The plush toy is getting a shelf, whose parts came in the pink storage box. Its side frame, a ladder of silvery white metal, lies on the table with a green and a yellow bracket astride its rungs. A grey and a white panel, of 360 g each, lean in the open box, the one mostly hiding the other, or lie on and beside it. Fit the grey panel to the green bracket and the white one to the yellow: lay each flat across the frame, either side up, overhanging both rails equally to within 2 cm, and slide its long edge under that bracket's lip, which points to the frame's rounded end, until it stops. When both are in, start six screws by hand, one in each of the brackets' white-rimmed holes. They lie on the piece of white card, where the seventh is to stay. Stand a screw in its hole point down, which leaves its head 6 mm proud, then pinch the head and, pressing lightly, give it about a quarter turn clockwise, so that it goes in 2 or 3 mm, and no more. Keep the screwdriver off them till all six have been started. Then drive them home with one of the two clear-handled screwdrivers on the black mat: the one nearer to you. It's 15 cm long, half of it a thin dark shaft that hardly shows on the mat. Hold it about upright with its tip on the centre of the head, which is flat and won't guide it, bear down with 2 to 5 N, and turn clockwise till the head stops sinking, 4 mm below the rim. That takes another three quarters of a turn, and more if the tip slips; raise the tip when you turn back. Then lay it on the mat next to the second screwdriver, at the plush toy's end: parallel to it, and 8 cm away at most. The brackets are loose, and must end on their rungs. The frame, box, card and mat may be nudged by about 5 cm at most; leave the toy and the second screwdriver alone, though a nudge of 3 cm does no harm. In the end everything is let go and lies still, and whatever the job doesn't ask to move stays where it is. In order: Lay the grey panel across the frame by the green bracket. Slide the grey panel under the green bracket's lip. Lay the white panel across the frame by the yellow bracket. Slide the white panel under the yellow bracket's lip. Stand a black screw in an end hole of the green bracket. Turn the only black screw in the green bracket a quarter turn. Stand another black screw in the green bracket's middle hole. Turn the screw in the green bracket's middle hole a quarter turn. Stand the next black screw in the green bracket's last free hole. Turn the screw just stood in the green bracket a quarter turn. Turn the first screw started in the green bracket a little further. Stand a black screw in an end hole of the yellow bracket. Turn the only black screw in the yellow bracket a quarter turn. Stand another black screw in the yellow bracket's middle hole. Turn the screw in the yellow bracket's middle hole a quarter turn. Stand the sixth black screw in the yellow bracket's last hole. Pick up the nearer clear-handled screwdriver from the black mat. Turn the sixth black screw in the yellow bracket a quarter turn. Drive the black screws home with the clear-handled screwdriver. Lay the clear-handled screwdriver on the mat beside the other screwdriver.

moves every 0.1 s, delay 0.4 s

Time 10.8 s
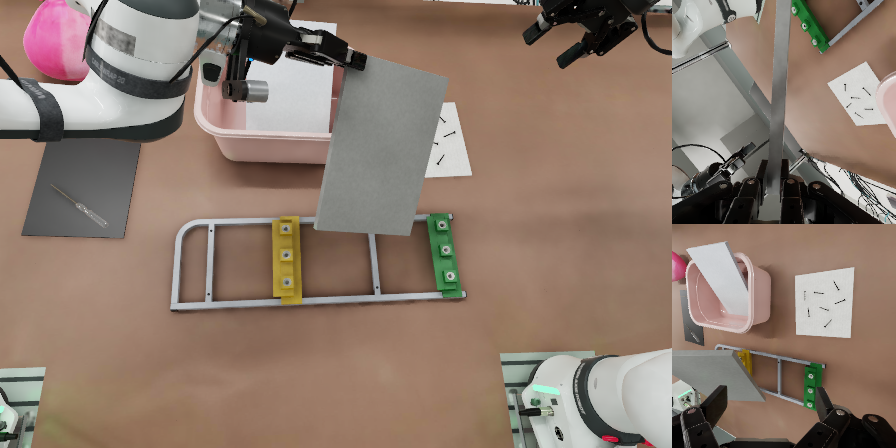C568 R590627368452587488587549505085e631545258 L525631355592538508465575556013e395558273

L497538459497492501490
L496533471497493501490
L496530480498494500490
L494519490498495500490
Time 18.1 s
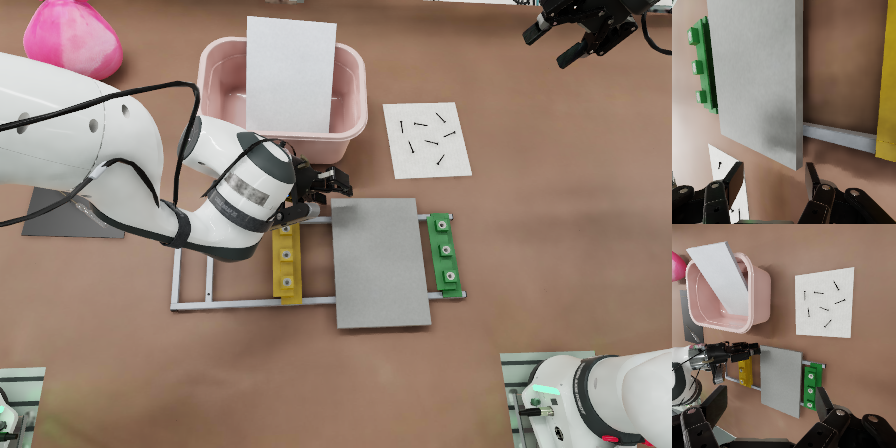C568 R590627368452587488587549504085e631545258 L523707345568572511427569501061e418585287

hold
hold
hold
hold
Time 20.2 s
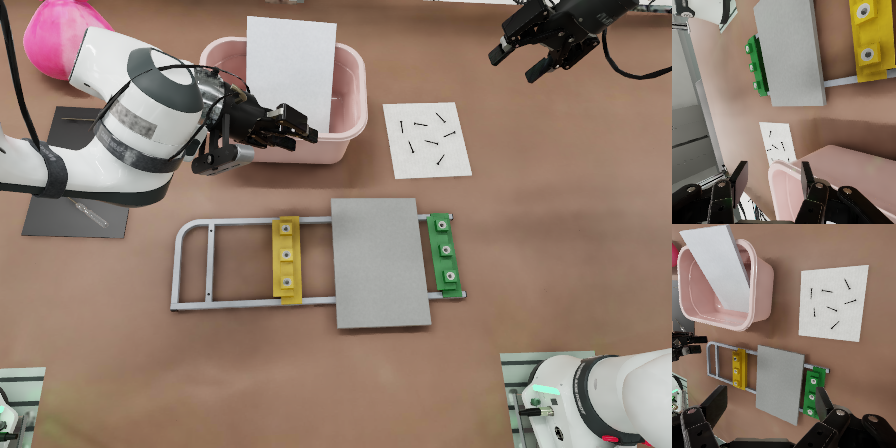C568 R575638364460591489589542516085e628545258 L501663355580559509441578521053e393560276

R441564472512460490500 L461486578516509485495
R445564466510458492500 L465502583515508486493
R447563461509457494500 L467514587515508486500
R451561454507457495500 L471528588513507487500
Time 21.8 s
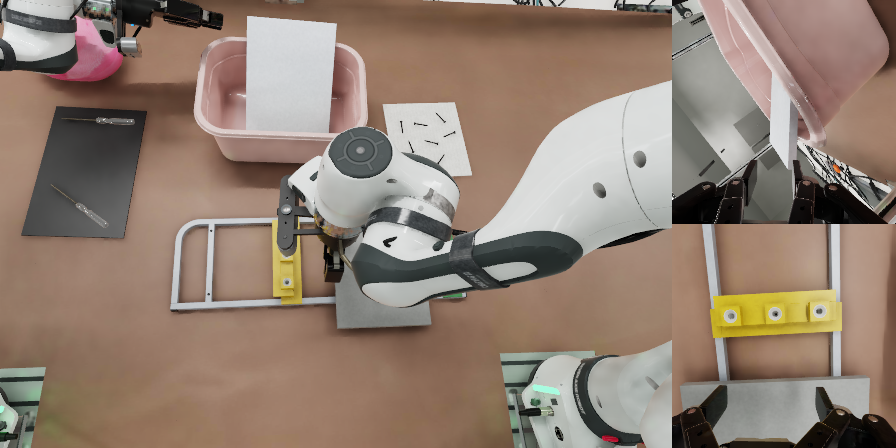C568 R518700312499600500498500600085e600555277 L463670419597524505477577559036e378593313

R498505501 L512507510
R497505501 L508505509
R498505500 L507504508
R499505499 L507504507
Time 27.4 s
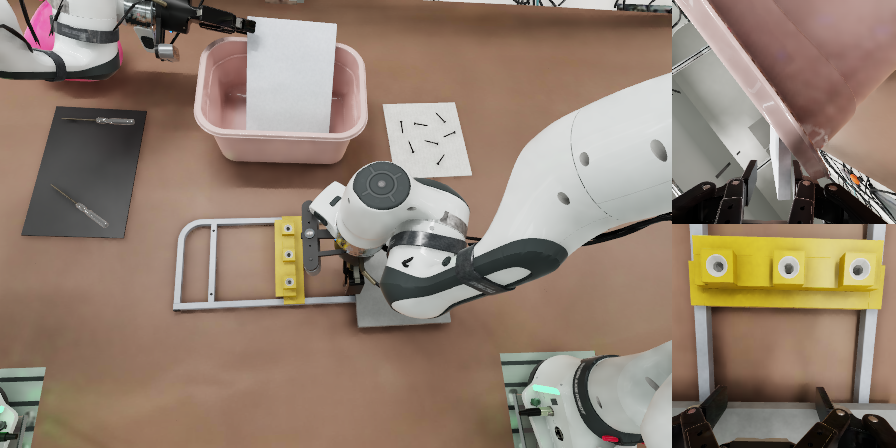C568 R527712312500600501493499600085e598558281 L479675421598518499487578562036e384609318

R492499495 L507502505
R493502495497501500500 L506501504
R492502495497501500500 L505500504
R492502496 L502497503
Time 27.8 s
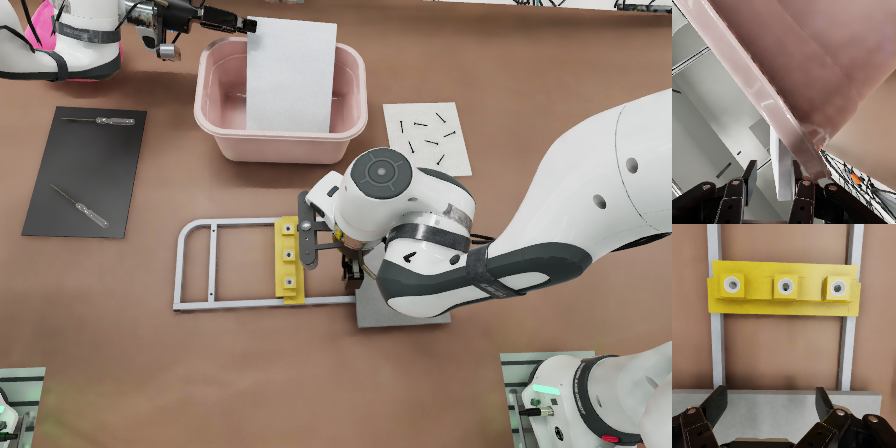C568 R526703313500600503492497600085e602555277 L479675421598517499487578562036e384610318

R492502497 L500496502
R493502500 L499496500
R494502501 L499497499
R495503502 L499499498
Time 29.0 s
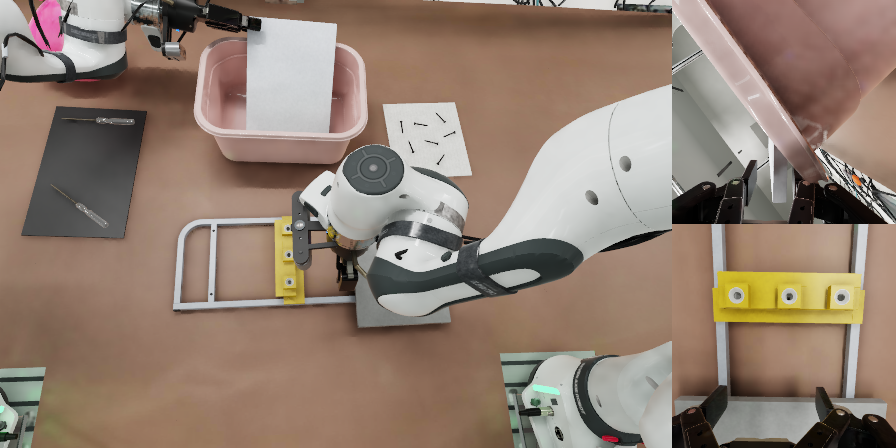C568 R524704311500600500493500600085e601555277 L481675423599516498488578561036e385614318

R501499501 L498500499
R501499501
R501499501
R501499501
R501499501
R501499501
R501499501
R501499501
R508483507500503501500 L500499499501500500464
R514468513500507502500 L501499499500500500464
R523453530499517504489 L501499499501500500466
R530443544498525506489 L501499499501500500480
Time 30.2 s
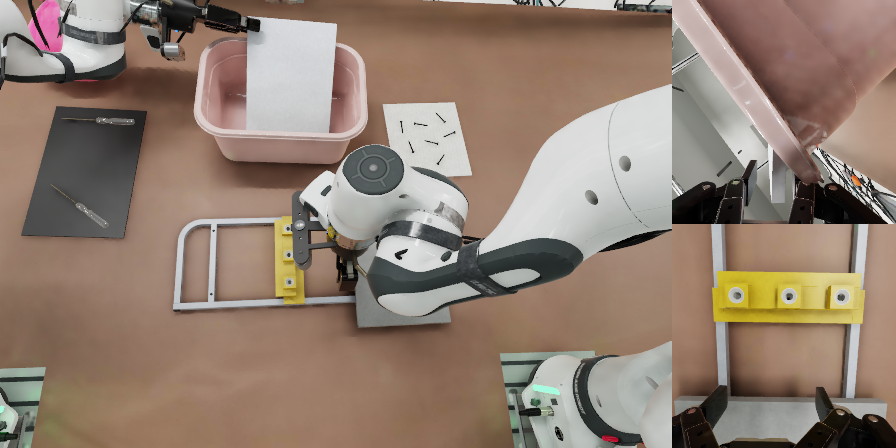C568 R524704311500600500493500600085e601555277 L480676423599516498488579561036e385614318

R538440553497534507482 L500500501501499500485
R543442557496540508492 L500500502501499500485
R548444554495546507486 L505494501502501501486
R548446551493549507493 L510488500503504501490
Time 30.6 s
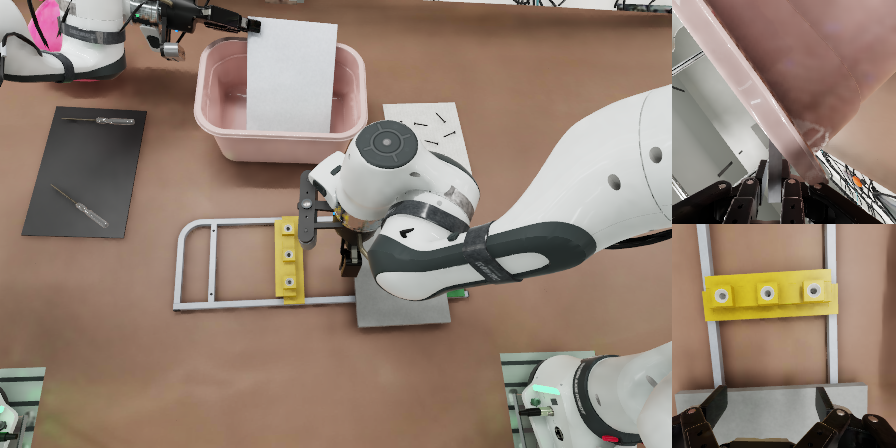C568 R526697318497600498504502600080e605553275 L481675422599516497489579561015e385613318

R549445545490552508487 L519475499504506505490
R547442541487553510493 L528465499505507508490
R549439537484552512487 L531447501504506511490
R550437534482550514492 L530433502503504513490
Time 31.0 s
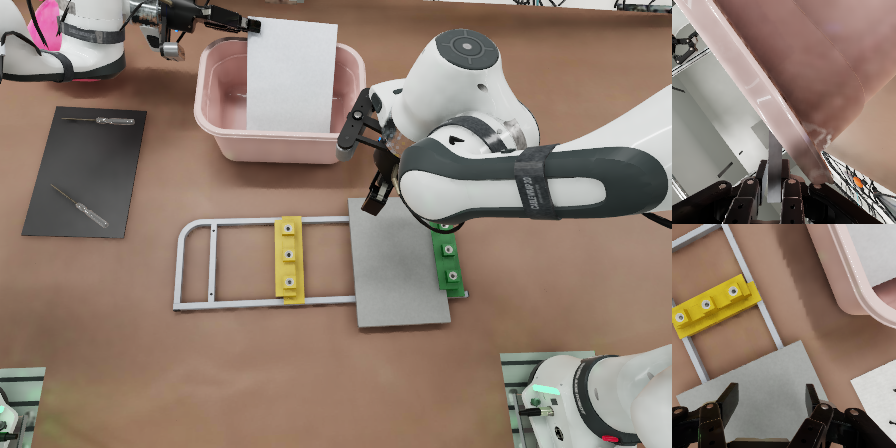C568 R539680337488599497542508590064e615548267 L481675422599516497489579561014e385613318

R552436531481546516486 L524419504502501512490
R553436528480542517492 L519411503501500510490
R554438525483532514487 L513409500500499508490
R554439523486524510493 L510411498499499507490
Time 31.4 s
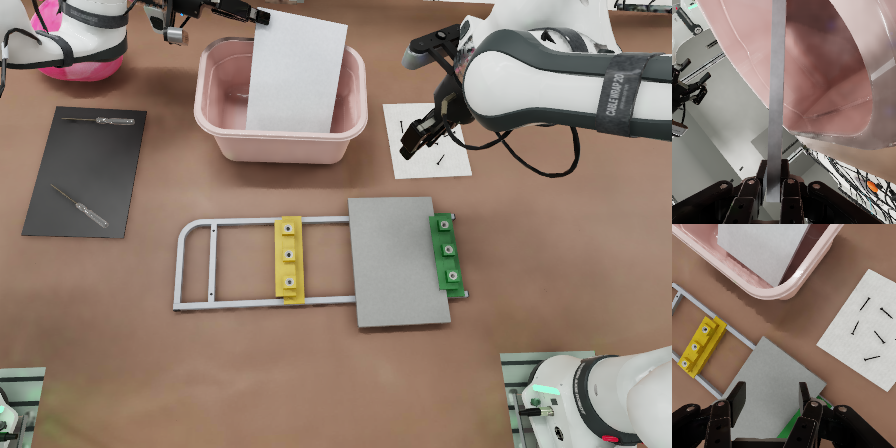C568 R555663351475597493580525555051e622546260 L486666420597524491487574566013e388610317

R548446521491515506489 L503415489499499505490
R542452520495509503494 L499418480498500503490
R533465520497506501492 L491434468497499502490
R529476520497504499500 L484450458496498501490
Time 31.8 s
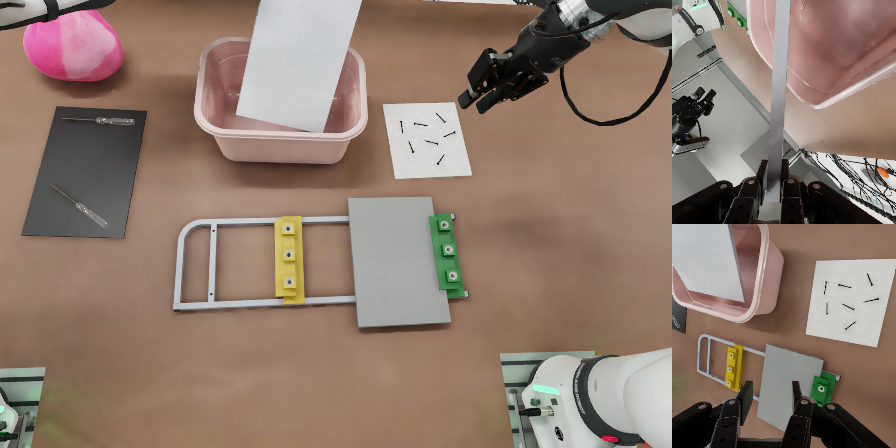C568 R573643359457589489588545517037e628545255 L491641420593535491480570568013e391599312

R520489515498502498500 L478470449495496501490
R513499511497502497500 L474481443495494500490
R507506509497501497500 L470492437495492498490
R505509507497501497500 L469497432496490497490
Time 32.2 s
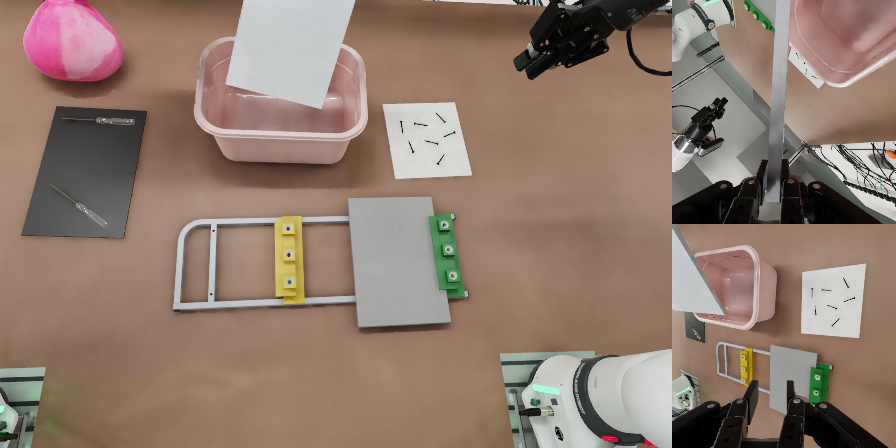C568 R587628365451586490586550507027e631545254 L490618416592538492477569569013e390587306

R505509507498501497500 L467505427496489496490
R505507507498501497500 L467509423496489496490
R505506507498501497500 L467513421496489496490
R504503506 L469515421497490496490
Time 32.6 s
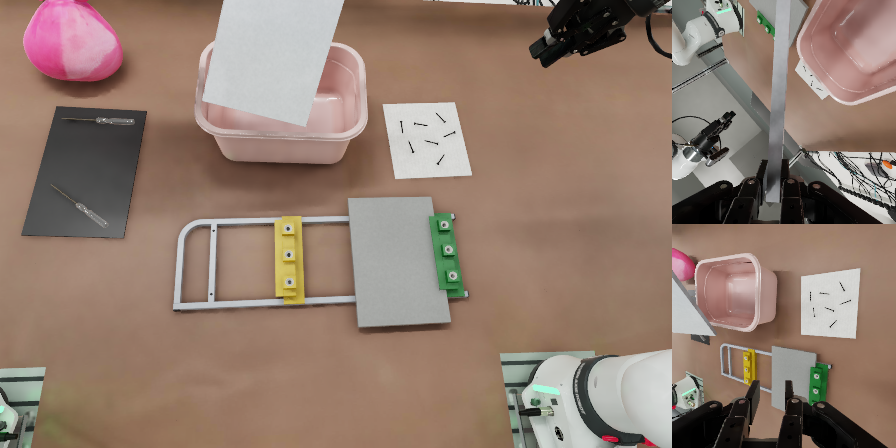C568 R589625366450586490586551506026e631545255 L483614402591541494472570565013e385568292

R502501503 L472517424497490495490
L474517426498490495490
R500498499 L477518429498490495490
R500498498 L478518432499490495490
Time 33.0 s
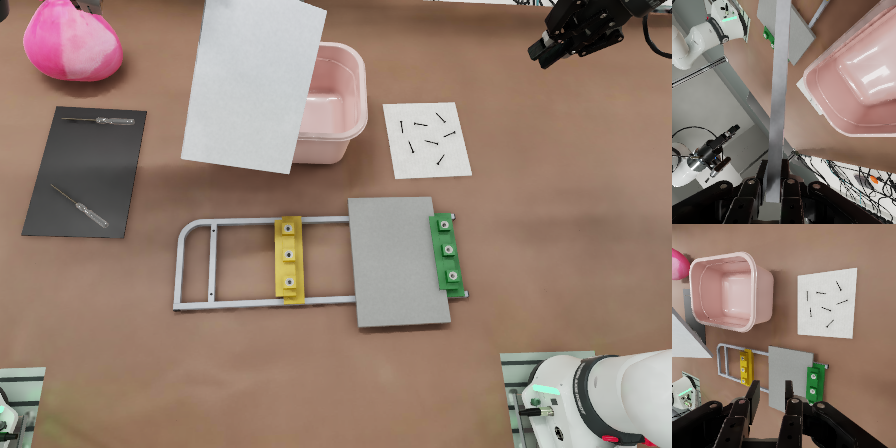C568 R590627368451587489587550506026e631545257 L472622380591542500466573560013e379554272

R500499498 L480518435499491495490
R500500498 L482518437499491495490
R500500498 L485519441500492495490
R500500498 L488519445500492495490
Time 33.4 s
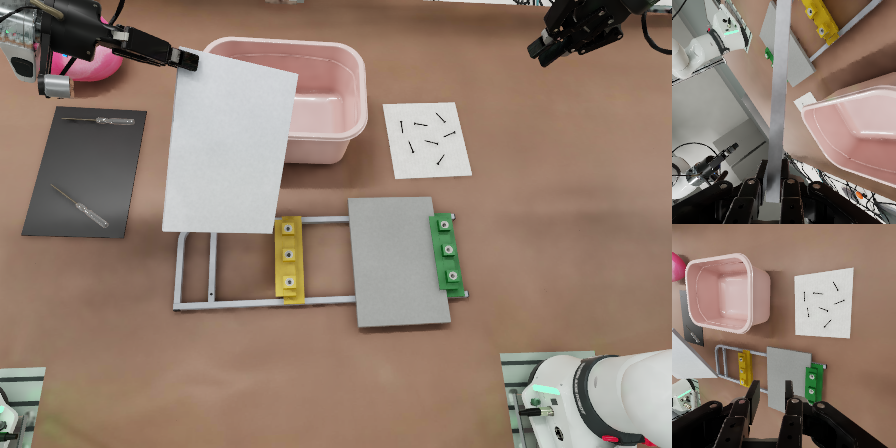C568 R591627369452587488587549504026e631545259 L463634357591542506462575554013e373548253

R500500498 L492516455501493495490
R500500498 L495512463501494495490
R500500498 L499505476501494495490
R500500498 L503500486501495494490
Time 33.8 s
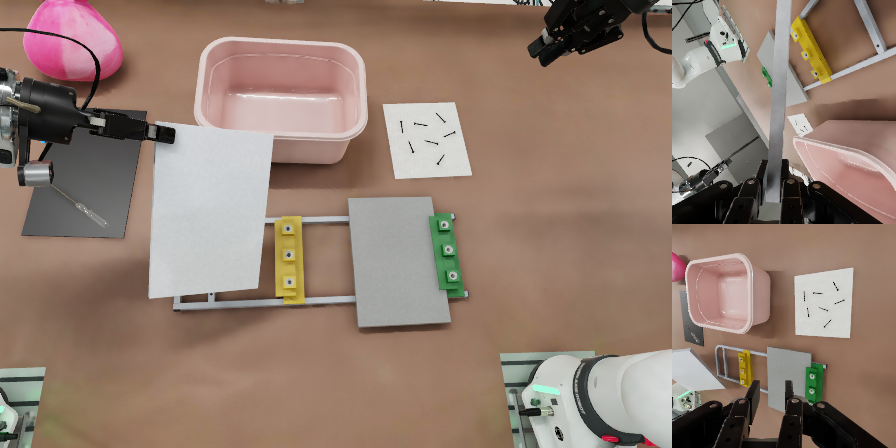C568 R591627369452587488587549504026e631545259 L455648335590542511458576550013e370546239

R500500498 L508490498502496494490
R500500498 L512482506502497494490
R500500498 L514475511503497494490
R500500498 L516473513503497493490
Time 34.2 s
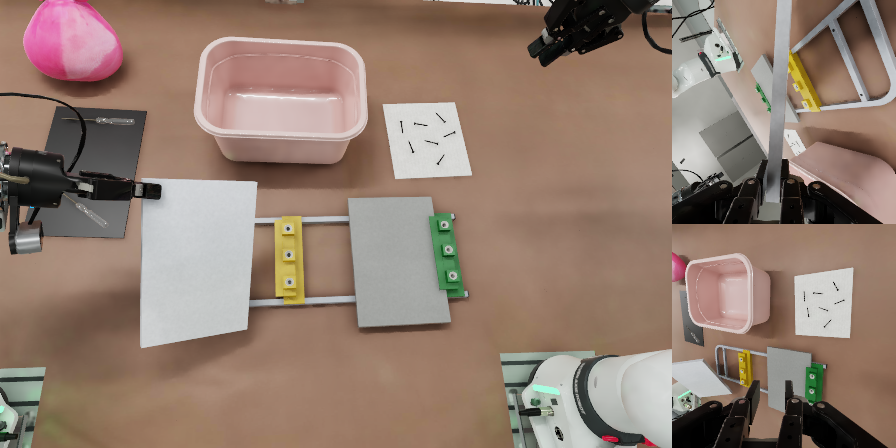C568 R591627369452587488587549504026e631545259 L449661319589543514456577546013e368547232

R500500498 L516473513503497494490
R500500498 L516473513502498494490
R500500498 L514476511502499495490
L510482510501499496490
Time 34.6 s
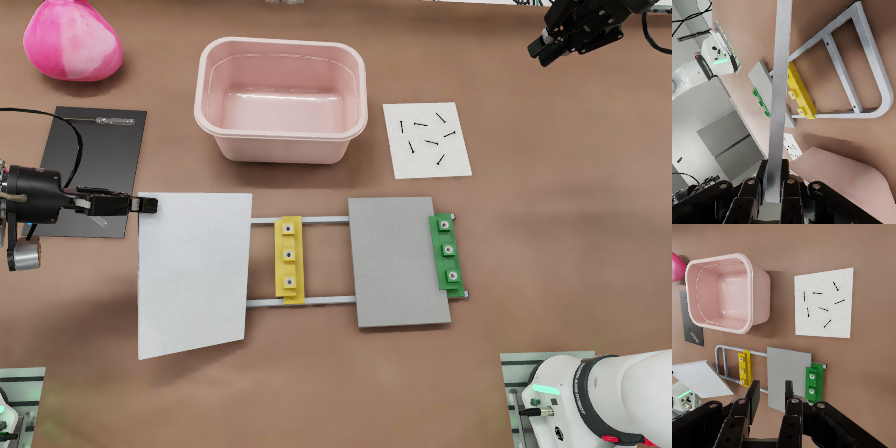C568 R591627369452587488587549504026e631545259 L448663318589544514455577546013e367547231

L506490506
L502496503
hold
hold
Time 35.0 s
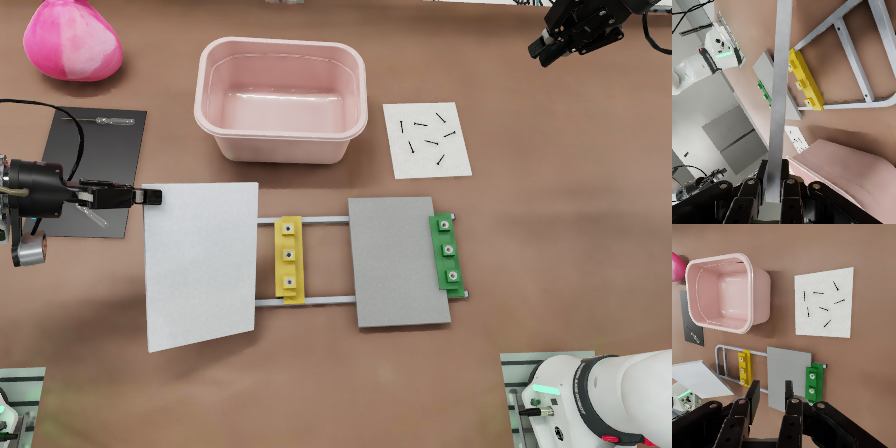C568 R591627368452587488587549504026e631545258 L451658320590540517457577548013e367547230

hold
hold
L499502500
L499502500
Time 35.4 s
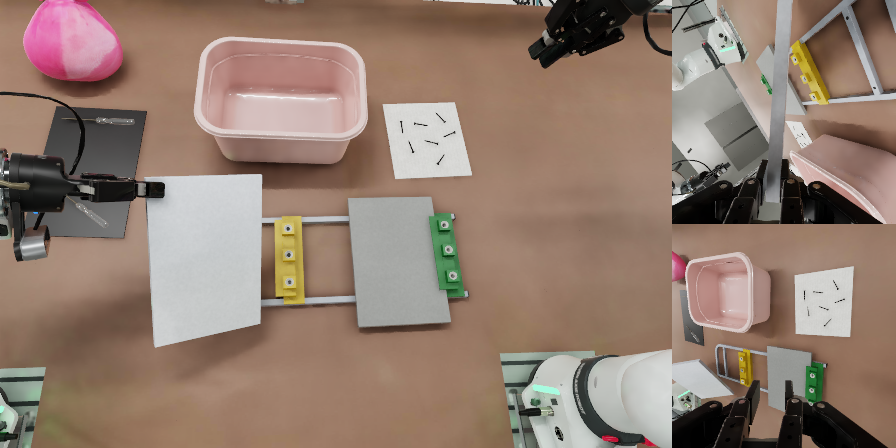C568 R591627368452587488587549504026e631545258 L452656321591538517458578547013e366547229

L499502500
L500503499
L500503499
L500503499
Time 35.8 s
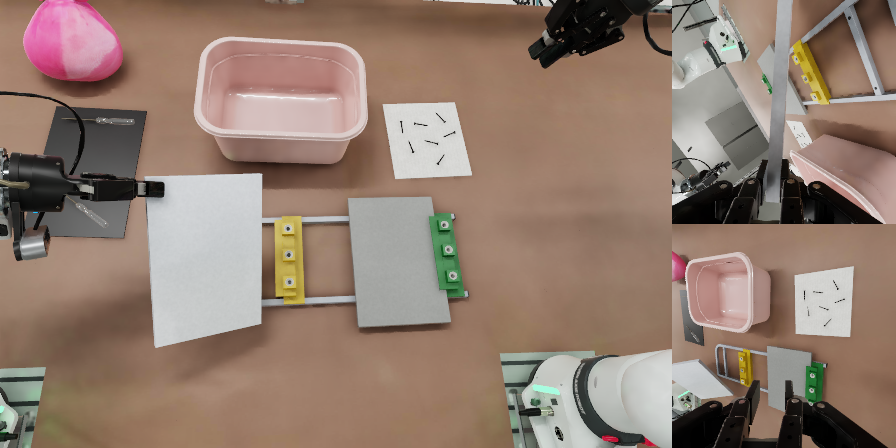C568 R591627368452587488587549504026e631545258 L452656321591538518458578547013e366547229

L499516506499500499490
L497529512498500498490
L496540517496501496490
L496547523495501496490
L496550528494502495490
L496551531493502495490
L496551530492504494490
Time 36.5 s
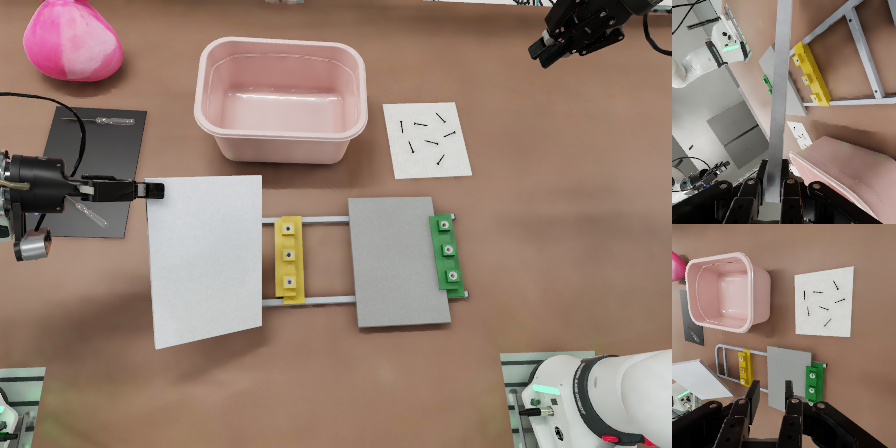C568 R591627368452587488587549504026e631545258 L451658321592537517460580545013e367547233

L496551527491504494490
L496547524491504494490
L497543520491504494490
L498536515492504495490
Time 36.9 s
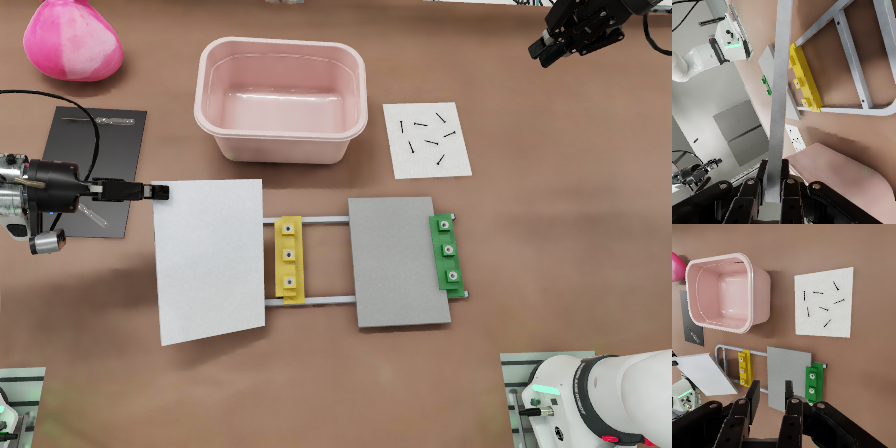C568 R591627368452587489587549504026e631545258 L450671327594532513466586537013e373549256

L499530512493504495490
L498525508493503497514
L498521505494502499506
L497520503494502500516
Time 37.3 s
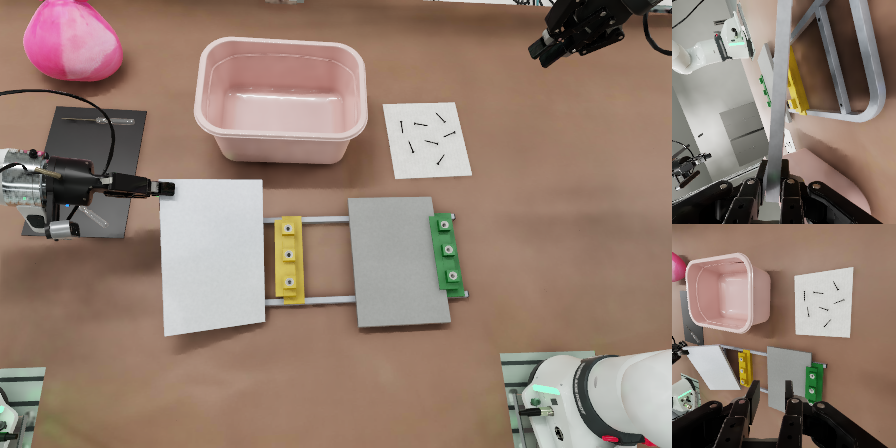C568 R591627368452587489587549504026e631545258 L449682333596528509471591530013e376555274

L497521502495502501508
L498522502494502501519
L499524503494502502514
L501526503493501504522
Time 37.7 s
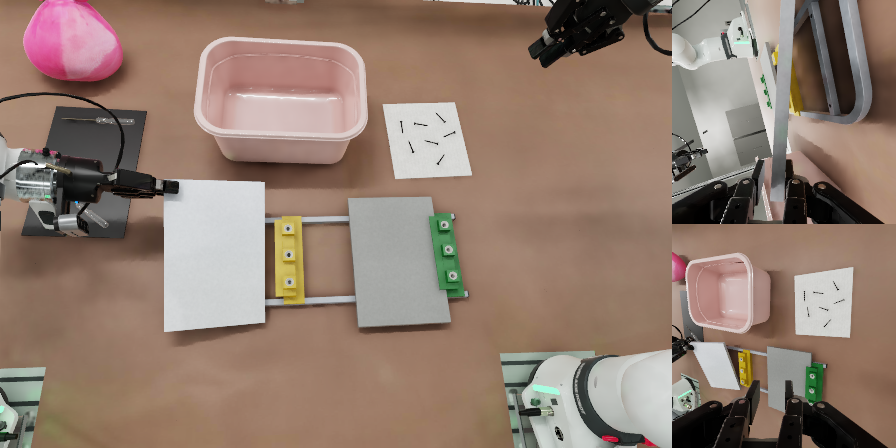C568 R591627368452587489587549504026e631545258 L449688336597525506474594523021e378561285

L502527503493501505512
L503528502492501507518
L506528501492502509508
L507528499493502511509
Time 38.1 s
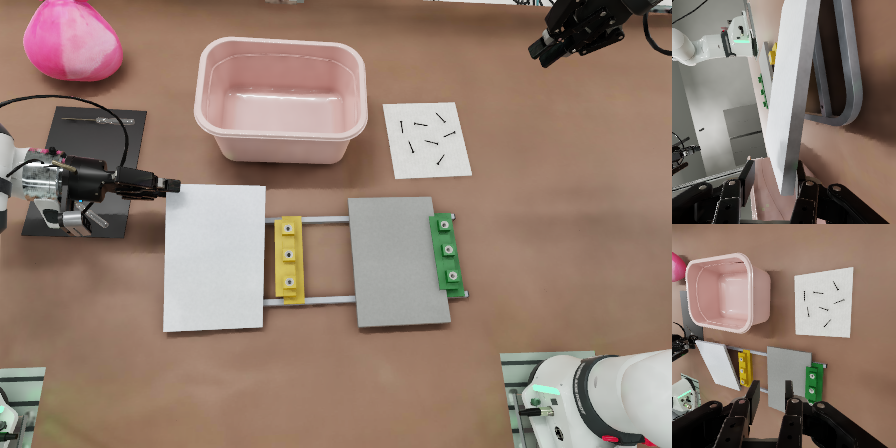C568 R591627368452587489587549504026e631545258 L449692338596526505474595519041e378563288

L508528498493502512500
L505526497495501514500
L501524497496500515500
L498520496498498518500
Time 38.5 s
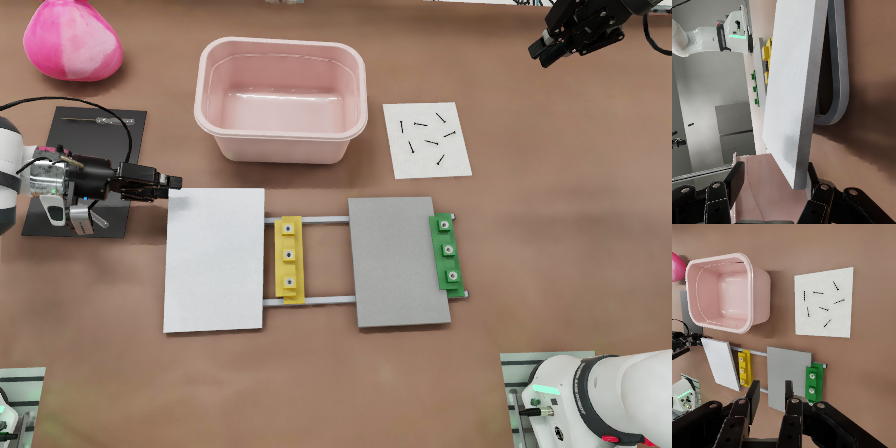C568 R591627368452587489587549504026e631545258 L449697340595531504469595511060e380565290

L495515496500497520500
L494509495501496521500
L494503495502495521500
L494500493502495520500
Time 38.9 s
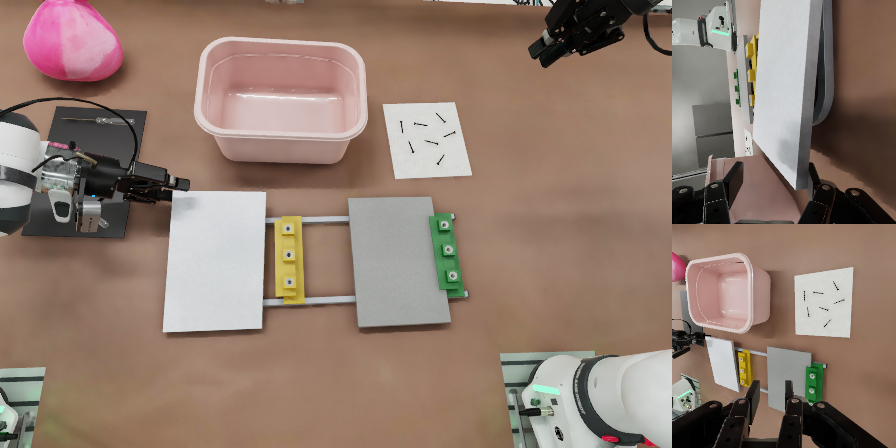C568 R591627368452587489587549504026e631545258 L449704341590544503456590505062e383565289

L494500490502495519500
L492501488502496516500
L490502487501497513500
L488502487501498509500
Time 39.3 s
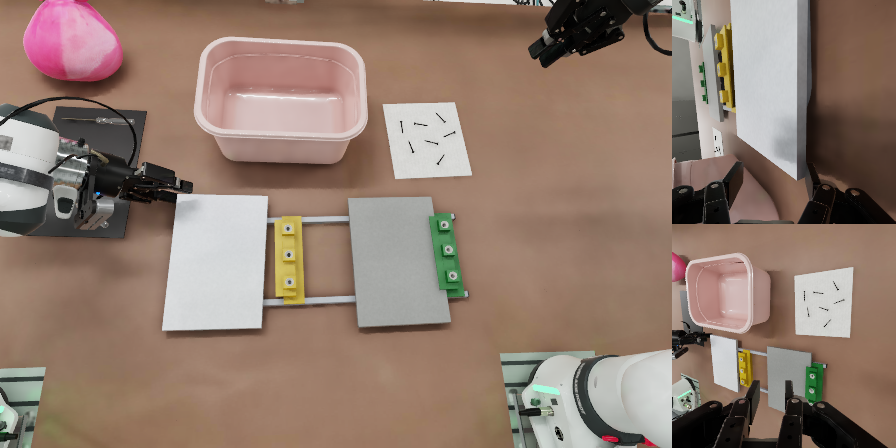C568 R591627368452587489587549504026e631545258 L448707343579561507439579503062e386562285

L486502487501499506500
L488502487500499504500
L490502488500499504500
L491501489500499503500
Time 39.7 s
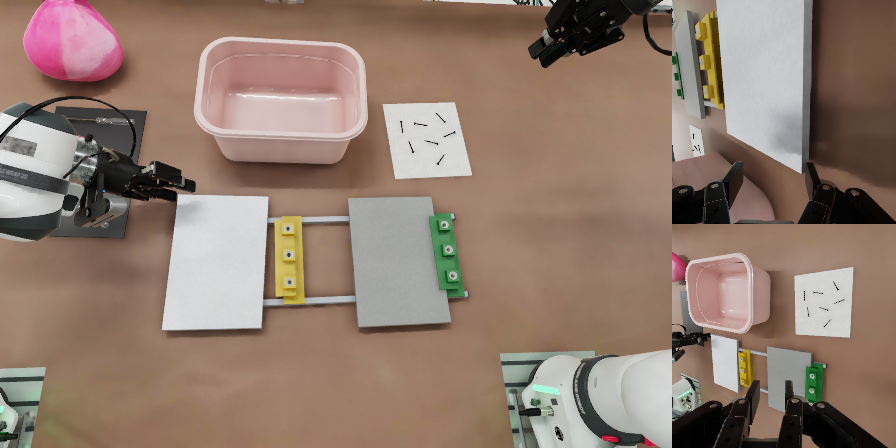C568 R591627368452587489587549504026e631545258 L447706343571570510430571502062e387560280

L492501490501500503500
L492501490501500503500
L492501490501500503500
L494500490
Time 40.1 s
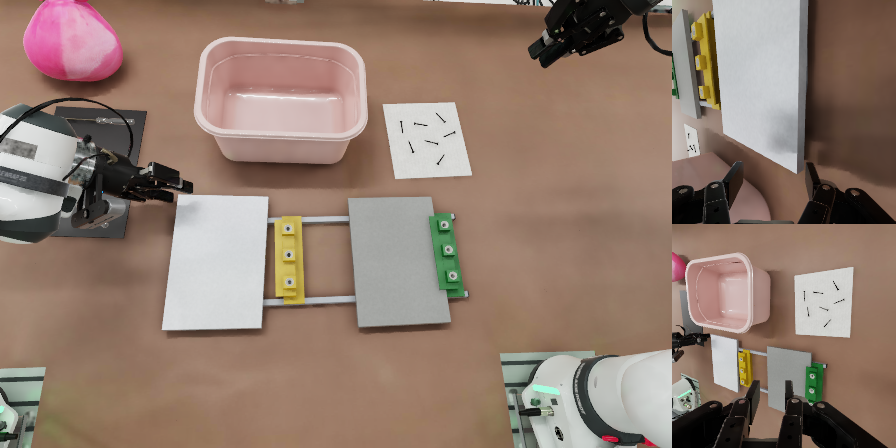C568 R591627368452587489587549504026e631545258 L446706343570571510429570501062e387559279

L497499493
L499499496
hold
L499501502
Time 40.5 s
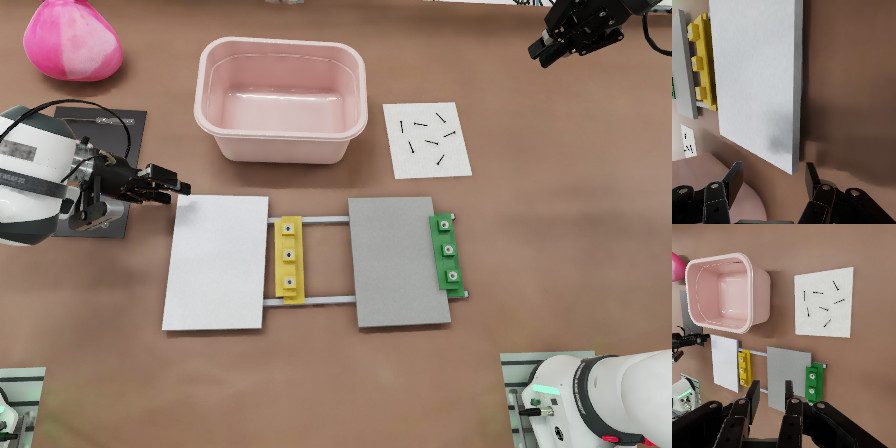C568 R591627368452587489587549504026e631545258 L445707341569572510428569501062e387559279

L499502503
L499502503
L500502502
L501502501
